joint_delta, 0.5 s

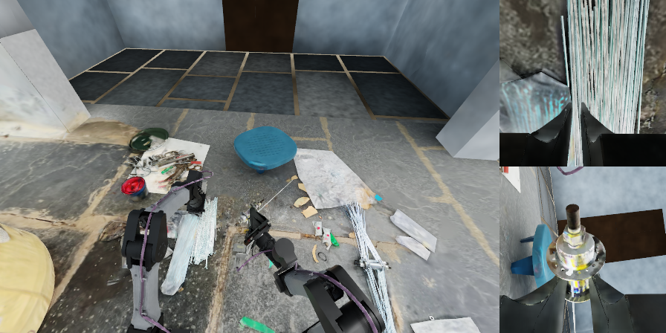R joints 28 90 22 76 -16 -86, 357 -43 225, 70 70 14, -8 -11 99, 22. L joints -6 125 97 -42 -1 -5, 461 201 41, 33 -1 -94, -2 -100 0, 8. Camera -44 -53 876, 70 2 -71, 3 -100 0

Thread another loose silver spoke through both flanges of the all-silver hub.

R499503498497498501478 L500500486512496499499
